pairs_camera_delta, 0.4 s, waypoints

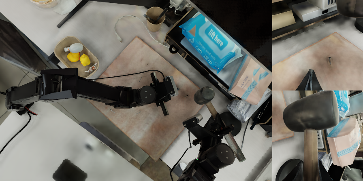R 269 92 876, 33 -70 64, 52 -43 -74, 20. L 153 -3 1004, 87 -19 45, 29 94 -17, 1. Camera 1022, 0 -18 -98

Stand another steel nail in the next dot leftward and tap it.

R: position x=+0 y=+0 z=+0 rotation rx=+0.0 ry=+0.0 rz=+0.1 grip=-20 | L: position x=+0 y=+2 z=+7 rotation rx=+0.0 ry=+0.0 rz=-0.3 grip=-1
